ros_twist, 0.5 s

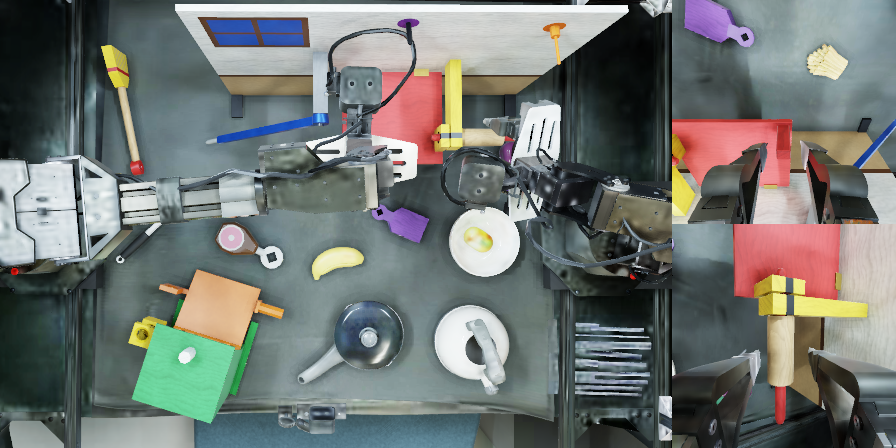R 138 -230 180, 48 32 -82, 86 2 51, 40. L 114 -34 170, 31 1 -95, -2 100 0, 33. Camera 1 2 868, 2 -2 -100, 1 -100 2

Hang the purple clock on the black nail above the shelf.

right_twist: {linear: {x: -0.086, y: -0.003, z: 0.043}, angular: {x: -0.09, y: 0.20, z: -0.21}}
right_gripper: {position: 0.064}
left_twist: {linear: {x: 0.002, y: 0.023, z: 0.110}, angular: {x: 0.03, y: 0.02, z: -0.17}}
left_gripper: {position: 0.034}
